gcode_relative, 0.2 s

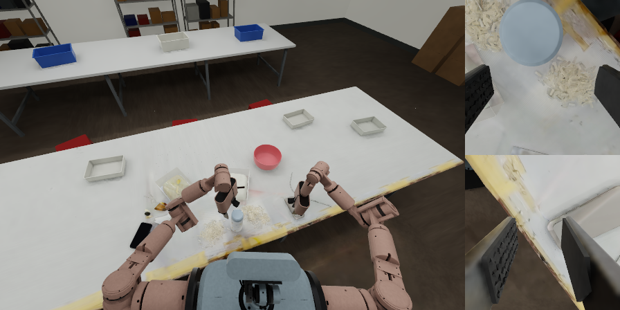R 455 -289 152, 0 0 -100, 99 -16 0, 33. L 408 79 227, -8 -12 -99, -90 43 2, 82. Camera -49 70 1206, 65 1 -76, 3 -100 2

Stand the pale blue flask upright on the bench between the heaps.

T1 G91 G1 X0.0 Y0.0 Z0.0 A0.0 B0.0 C0.0 S33.6
T2 G91 G1 X12.6 Y67.3 Z34.3 A0.0 B-0.6 C0.1 S82.0
